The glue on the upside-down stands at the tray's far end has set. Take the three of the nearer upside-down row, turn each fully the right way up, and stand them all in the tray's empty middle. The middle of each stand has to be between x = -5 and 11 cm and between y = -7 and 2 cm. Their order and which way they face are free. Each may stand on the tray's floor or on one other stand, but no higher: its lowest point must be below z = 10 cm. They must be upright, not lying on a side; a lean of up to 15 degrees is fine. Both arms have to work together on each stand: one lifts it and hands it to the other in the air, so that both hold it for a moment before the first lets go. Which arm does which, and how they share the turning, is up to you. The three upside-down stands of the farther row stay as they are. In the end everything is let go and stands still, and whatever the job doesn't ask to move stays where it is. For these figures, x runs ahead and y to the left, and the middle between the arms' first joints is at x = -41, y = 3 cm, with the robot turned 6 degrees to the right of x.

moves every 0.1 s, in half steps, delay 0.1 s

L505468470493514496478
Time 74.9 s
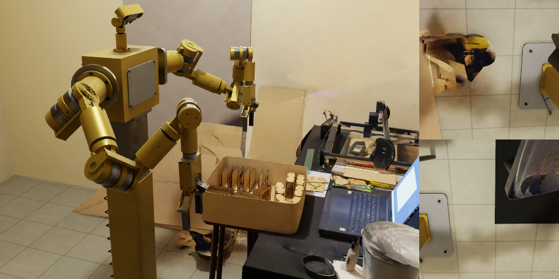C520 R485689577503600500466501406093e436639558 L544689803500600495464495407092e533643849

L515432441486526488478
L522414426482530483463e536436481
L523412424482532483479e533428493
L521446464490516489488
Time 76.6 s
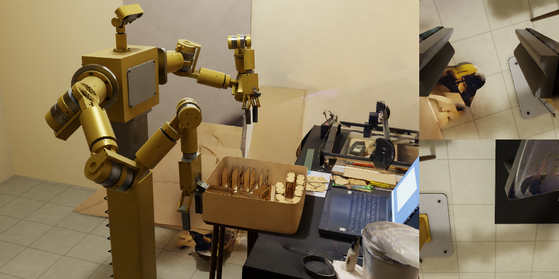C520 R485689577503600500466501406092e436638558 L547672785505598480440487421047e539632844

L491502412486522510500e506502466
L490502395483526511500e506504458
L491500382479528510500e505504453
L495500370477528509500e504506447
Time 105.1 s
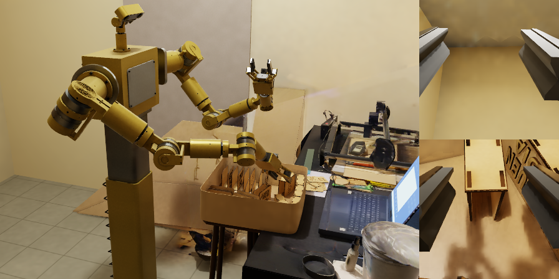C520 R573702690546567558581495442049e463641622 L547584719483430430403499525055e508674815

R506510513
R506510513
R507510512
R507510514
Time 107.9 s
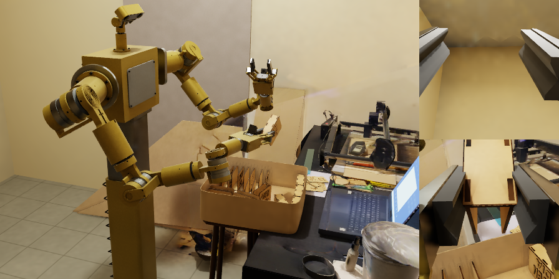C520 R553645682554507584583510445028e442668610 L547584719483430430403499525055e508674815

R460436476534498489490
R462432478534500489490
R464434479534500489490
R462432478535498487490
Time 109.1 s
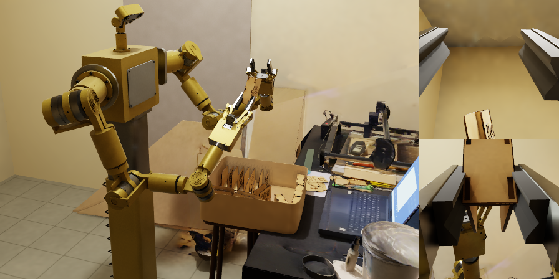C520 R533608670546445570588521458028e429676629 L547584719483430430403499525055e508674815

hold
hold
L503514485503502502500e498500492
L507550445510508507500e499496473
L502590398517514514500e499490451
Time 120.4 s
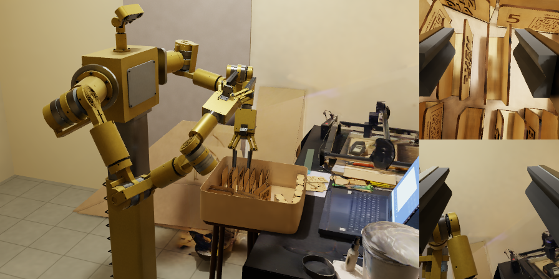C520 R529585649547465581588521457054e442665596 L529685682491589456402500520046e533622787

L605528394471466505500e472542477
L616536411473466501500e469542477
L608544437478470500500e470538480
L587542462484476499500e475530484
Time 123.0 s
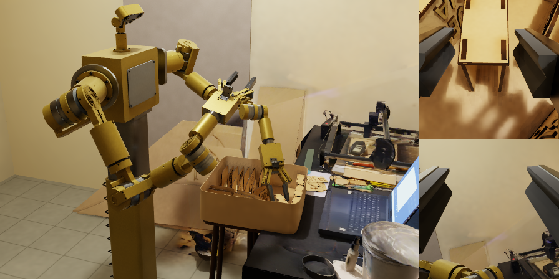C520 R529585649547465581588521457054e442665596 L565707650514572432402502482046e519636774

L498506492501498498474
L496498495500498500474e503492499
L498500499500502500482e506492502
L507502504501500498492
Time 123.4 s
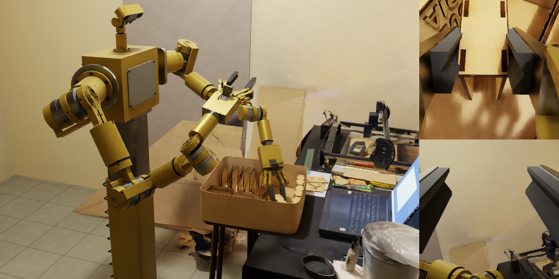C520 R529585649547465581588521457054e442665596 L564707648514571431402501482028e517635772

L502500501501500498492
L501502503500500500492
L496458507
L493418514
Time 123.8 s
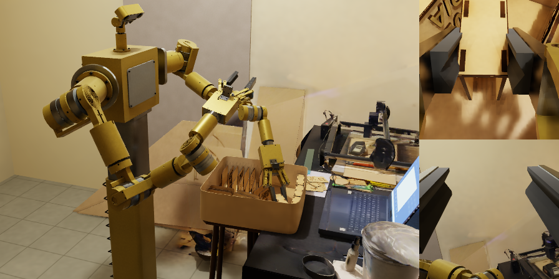C520 R529585649547465581588521457054e442665596 L564707649514572432402502482028e518634773

L496400521
L494398520497500498490
L485412523483500501490
L479424529472502506490
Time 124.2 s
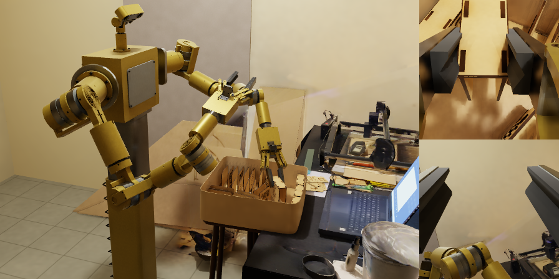C520 R529585649547465581588521457054e442665596 L561687652514570430402501482029e526633783

L474446543468500508490
L471446543466498509490
L466452545466500509490
L466452545465500510490
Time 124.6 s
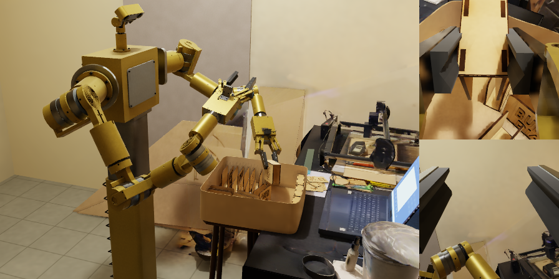C520 R529585649547465581588521457054e442665596 L555672658510551415402491483028e530644802

L464452544465500510490
L464452544466500511490
L463454542466500511490
L464452541467500510490
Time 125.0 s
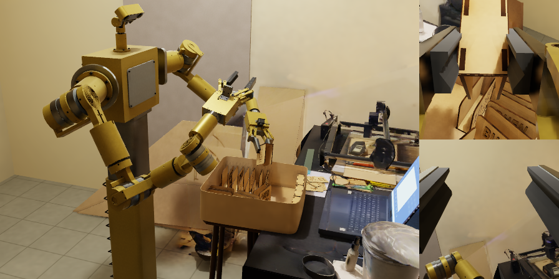C520 R529585649547465581588521457054e442665596 L549661665508530405403482486028e526656817

L460454539467500510490
L460452539465500510490
L460452539465502510490
L460452539466502511490
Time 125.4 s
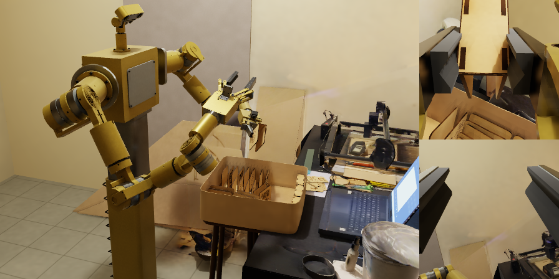C520 R529585649547465581588521457054e442665596 L541647674507501400404472493028e515668830

L462450540466500511490
L459450537466500511490
L459450537466502511490
L459450537465502510490
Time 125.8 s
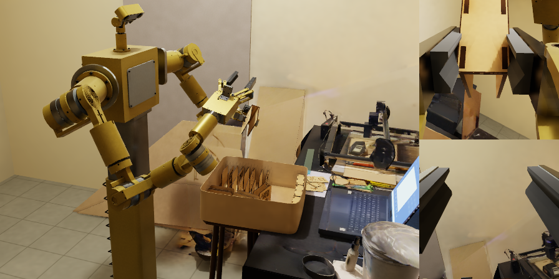C520 R529585649547465581588521457054e442665596 L535635681508479403406466500028e508672837

L460450536466502509490
L459452533467502510490
L461448534467502510490
L458446535466502509490
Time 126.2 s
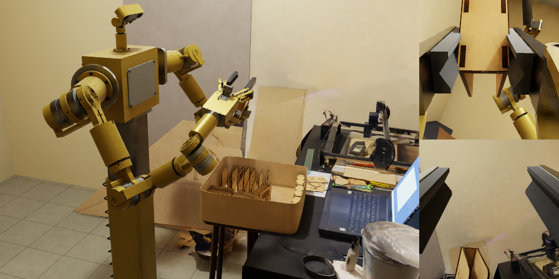C520 R529585649547465581588521457054e442665596 L527621690510452413409461511028e505673839

L458446535465502510490
L459446533465502510490
L472468517480502506490
L487492501
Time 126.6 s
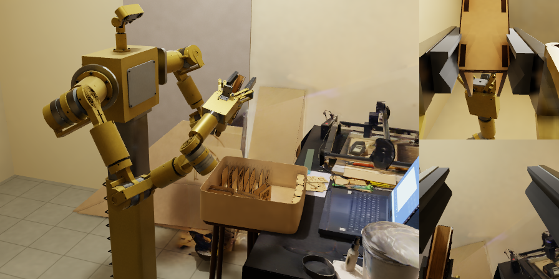C520 R529585649547465581588521457054e442665596 L520610697513433427411460521028e500677835

L496498499
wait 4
R489548543499492509500e481522518
R449646632499474528500e436562554
R400704693500460540500e397584581
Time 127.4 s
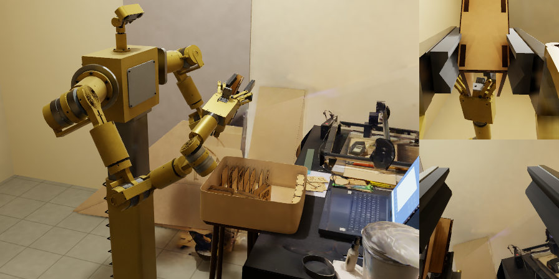C520 R526592656545468583589525461054e439668599 L519610697513432428411459522028e499677834

R397662660501466534500e405566569
R446570572502484516500e452530533
R487514516
hold
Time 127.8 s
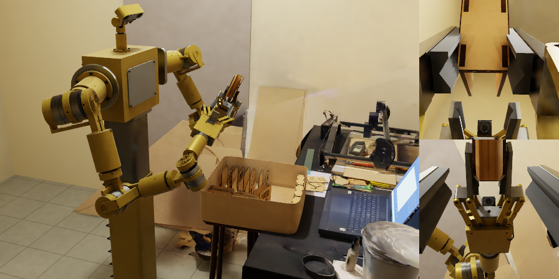C520 R511618681534475591589541478054e426679609 L519610697513432428411459522028e499677834

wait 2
R508486513
R520472525
R522462531
R522460531
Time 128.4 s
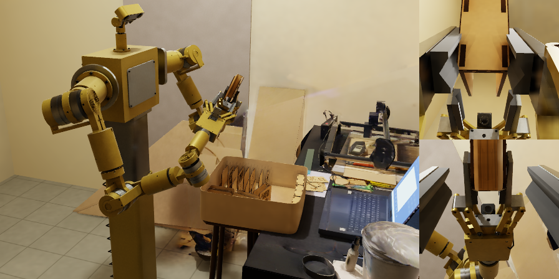C520 R514615684534475591589541478054e429677611 L519610697513432428411459522028e499677834

R522460531
R522460531
R512474518501500498465
R501490506501500498465
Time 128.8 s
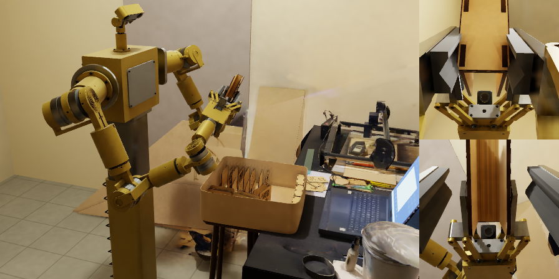C520 R518608690534475591589541478055e435674614 L519610697513432428411459522028e499677834

R500500500500500500475
R500500500500500500492
R500500500500500500492
R500500500500500500492
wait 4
L500500500500500500528
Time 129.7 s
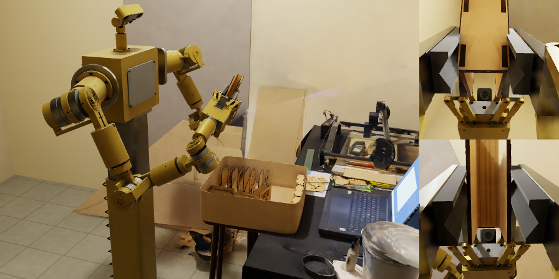C520 R519607690534475591589540478028e435673614 L519610697513432428411460522028e499677834

L500500500500500500528
L500500500500500500522
L502500501500500500505
hold
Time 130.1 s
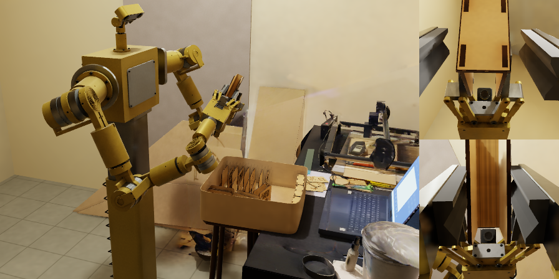C520 R519607690534475591589540478028e435673614 L519610697513432428411459522055e499677834

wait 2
L513480513506502499500
L525460528511504498500
L540438545512506496500
L544430550515506495500
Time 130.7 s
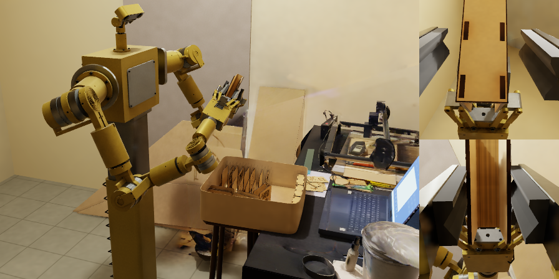C520 R519607690534475591589540478028e435673614 L521607699512435425412459522055e501675838

L547424552516506494500
L546424554516506494500
L529454533509502494500
L510482514
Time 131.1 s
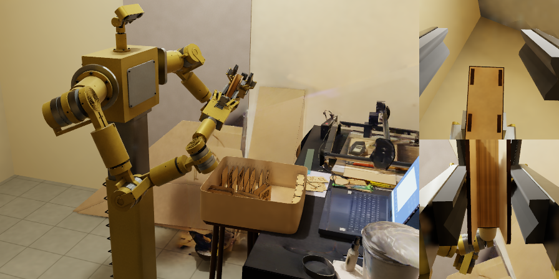C520 R519607690534475591589540478028e435673614 L531591710505445417412458522055e512665852

hold
hold
hold
R499506509497498501490e506496499
R494520534488492500490e518488502
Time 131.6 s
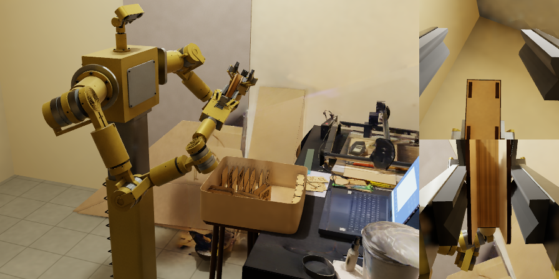C520 R519607691534475591589540478028e436673614 L531590711505445417412459522055e514663854

R489542564475488498490e533476505
R483562584463482497490e545464508
R475586593453478495490e556452510
R472604589442476493490e562442512
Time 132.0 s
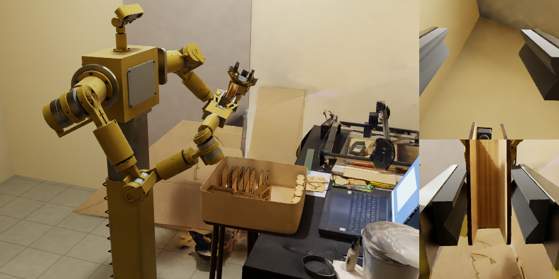C520 R516620705524496597591535479028e442667615 L531590711505445417412459522055e514663854

R469624573435476493490e563432513
R473632542430478494490e563426513
R480636506425480494490e561420513
R490628467423484493490e556416513
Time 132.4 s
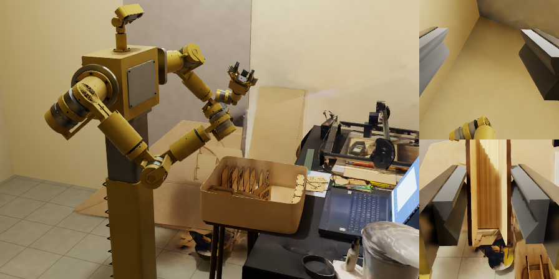C520 R510645716510537593595524480028e453656617 L531590711505445417412459522055e514663854

R502610435425490494490e548416510
R513586411430494494490e541420510
R518560399437498494490e532426509
R519536405447502494490e524438506
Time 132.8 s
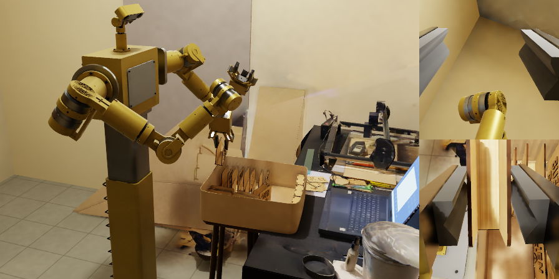C520 R510672701506583555597508478028e464638620 L531590711505445417412459522055e514663854

R517518423460502495490e517454504
R511506454478502497490e509472504
R507500483492500497490e504490501
R502500497
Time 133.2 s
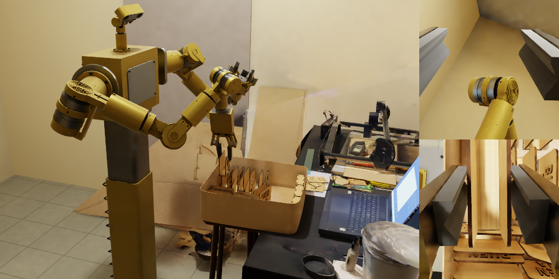C520 R513676688508594534597500476028e467630621 L531590711505445417412459522055e514663854

hold
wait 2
R499508504500500500507
R500518507
R499524504
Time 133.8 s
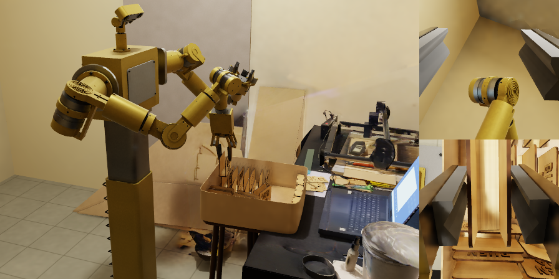C520 R513677687509594533597499476029e467630621 L531590711505445417412459522055e514663854

R499524502
R497526501
R498526499
R500526500
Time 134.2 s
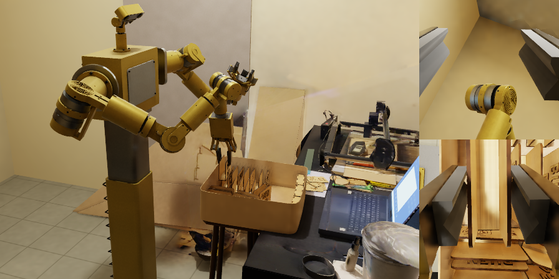C520 R513682688509594533597500476029e466633621 L531590711505445417412459522055e514663854

R500526500
R498526499
R498528499
R498526499
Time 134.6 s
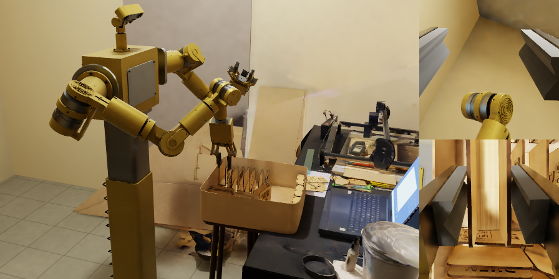C520 R513687688509594533597500476029e464636620 L531590711505445417412459522055e514663854

R498526499
R498526499
R498526499
R500526500
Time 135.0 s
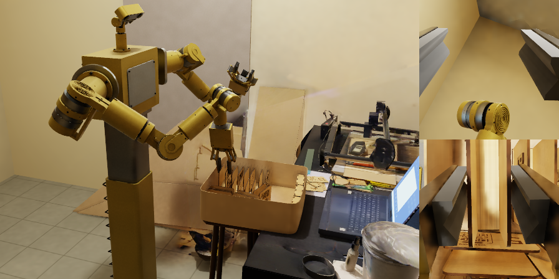C520 R513692688509594533597500476029e463639619 L531590711505445417412459522055e514663854

R500526500
R498526499
R498526499
R498528499
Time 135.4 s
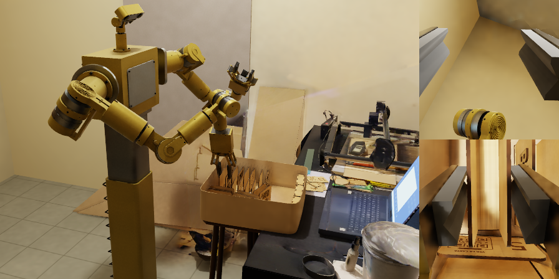C520 R513697688509594533597499476029e461642619 L531590711505445417412459522055e514663854

R498526499
R498524499
R498520499
R498516499
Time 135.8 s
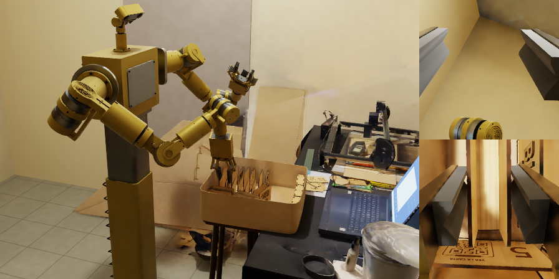C520 R513702688509594533597499476029e460645618 L531590711505445417412459522055e514663854

R498514499
R500512500
R500512500
R500508500500500500514
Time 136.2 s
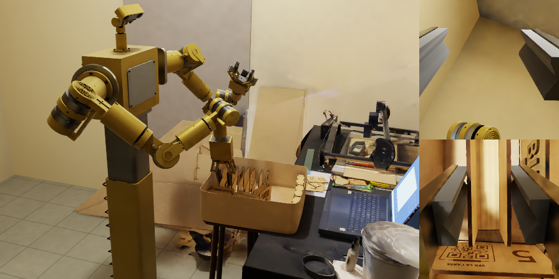C520 R513705688509594533597499476029e459646618 L531590711505445417412459522055e514663854

R498504499500500500510
R498502499499500502507
hold
hold
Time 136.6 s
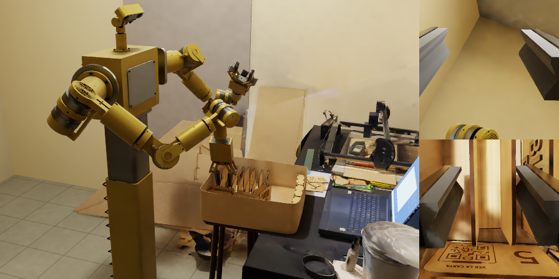C520 R513706688508594533597500476039e459647618 L531590711505445417412459522055e514663854

hold
R500462500
R500424500
R499408473513500494500
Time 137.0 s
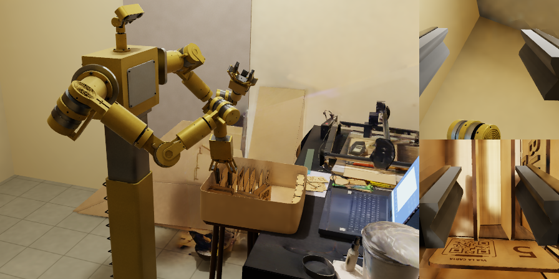C520 R512702688508594532597500476039e460645617 L531590711505445417412459522055e514663854

R492408442524500492500
R490420417526504493509
R488420416529504493509
R487420417529502493511
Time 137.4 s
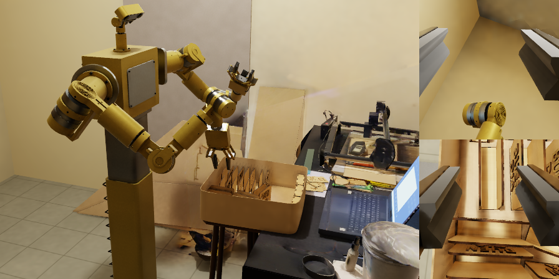C520 R510681678512586549597500477043e459645605 L531590711505445417412459522055e514663854

R489422419526502493506
R488420420526502493508
R488418420528502494506
R494456451517504497500
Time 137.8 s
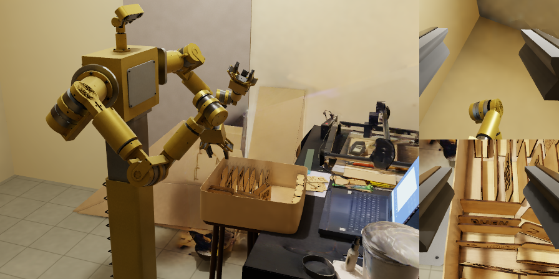C520 R506664663516574566597500477052e454647590 L531590711505445417412459522055e514663854

R500492481
hold
hold
hold
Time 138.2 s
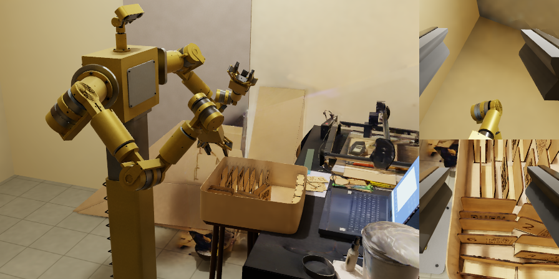C520 R506660659517571569597499476054e452648585 L531590711505445417412459522055e514663854

hold
hold
hold
hold
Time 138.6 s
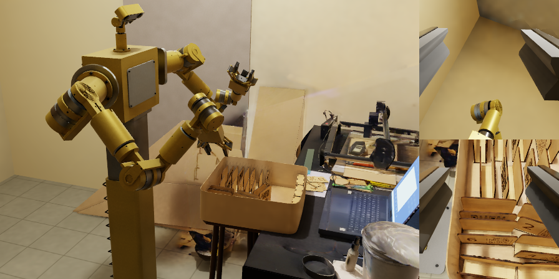C520 R506660659517571569597499476054e452648585 L531590711505445417412459522055e514663854

hold
hold
hold
hold
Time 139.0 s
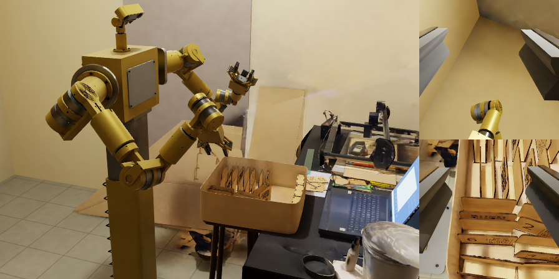C520 R506660659517571569597499476054e452648585 L531590711505445417412459522055e514663854

hold
hold
hold
hold
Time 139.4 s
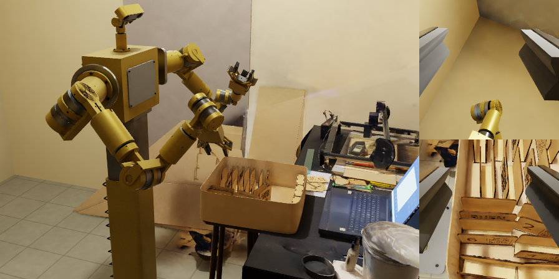C520 R506660659517571569597499476054e452648585 L531590711505445417412459522055e514663854

done
